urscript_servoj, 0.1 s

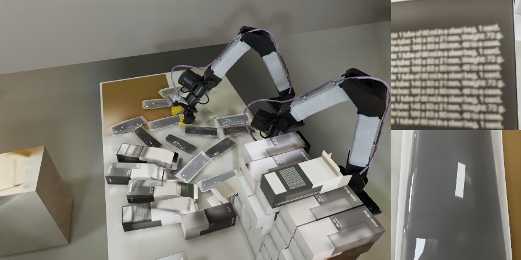R joints -15 120 68 1 -16 -19, 491 -319 15, 66 11 -75, 16 -99 -1, 73. L joints -45 101 53 -34 -34 -55, 280 80 34, 47 32 -82, 27 -94 -21, 83. Camera 698 656 859, -21 -71 -68, -96 28 0
servoj([-0.2698, 2.1022, 1.1869, 0.0244, -0.2861, -0.3307]) # right
rq_move(58) # right
servoj([-0.7825, 1.7605, 0.9181, -0.6016, -0.5870, -0.9638]) # left
rq_move(31) # left

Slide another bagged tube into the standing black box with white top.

servoj([-0.2708, 2.1023, 1.1874, 0.0231, -0.2874, -0.3307]) # right
rq_move(61) # right
servoj([-0.7711, 1.7431, 0.8951, -0.5507, -0.5646, -0.9451]) # left
rq_move(28) # left
